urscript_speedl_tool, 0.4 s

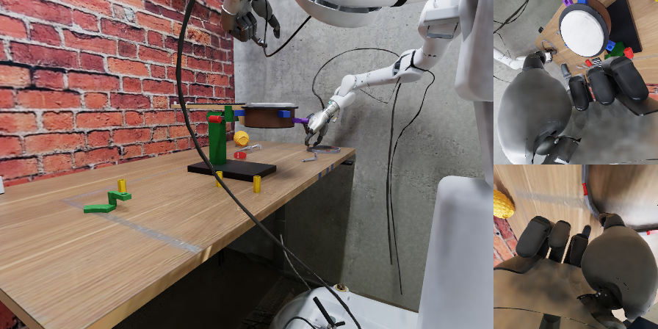R 319 205 1368, -14 87 48, 96 0 28, 23, tips -63 -146 228, -60 -176 226, -30 -140 134, -6 -137 139, 10 -146 127. L 64 -164 806, 67 69 27, -66 39 64, 33, tips -60 149 218, -59 192 219, -28 153 120, -7 157 116, 12 161 110. Camera 242, 0 22 98, 100 0 0

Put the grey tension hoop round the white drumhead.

speedl(in_tool([0.000, -0.001, 0.039, -0.01, 0.00, 0.01]), a=5) # right
rq_move(188) # right
set_thumb([0.000, 0.000, 0.000]) # right
set_index([0.000, 0.000, 0.000]) # right
set_middle([0.000, 0.000, 0.000]) # right
set_ring([0.000, 0.000, 0.000]) # right
set_little([0.000, 0.000, 0.000]) # right
speedl(in_tool([0.000, 0.000, 0.000, 0.00, 0.00, 0.00]), a=5) # left
rq_move(161) # left
set_thumb([0.000, 0.000, 0.000]) # left
set_index([0.000, 0.000, 0.000]) # left
set_middle([0.000, 0.000, 0.000]) # left
set_ring([0.000, 0.000, 0.000]) # left
set_little([0.000, 0.000, 0.000]) # left
